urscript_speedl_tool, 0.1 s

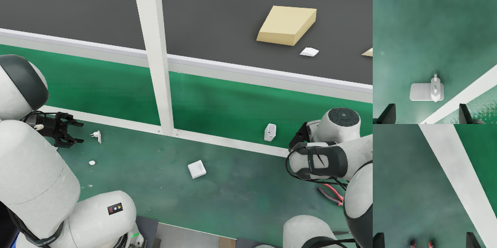R 474 868 274, 21 97 -7, 65 -9 76, 89. L -427 882 421, 68 72 15, -20 -1 98, 72. Camera 950, 0 89 46, 100 0 0

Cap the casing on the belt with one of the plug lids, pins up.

speedl(in_tool([-0.133, 0.067, -0.099, 0.06, 0.21, 0.61]), a=5) # right
rq_move(2) # right
speedl(in_tool([0.000, 0.000, 0.000, 0.03, -0.04, 0.00]), a=5) # left
rq_move(49) # left
